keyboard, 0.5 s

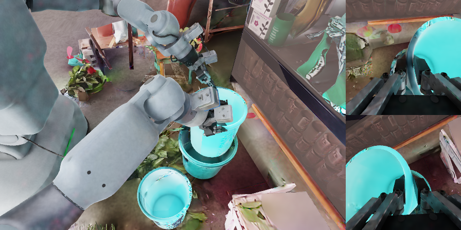R 168 523 384, 64 72 25, 3 31 -95, 15. L 162 526 575, 65 75 -12, 3 -19 -98, 13. Camera 948, 0 77 64, 100 0 0

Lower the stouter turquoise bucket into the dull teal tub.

R> f72 x15 L> d1 f73 k1 x13
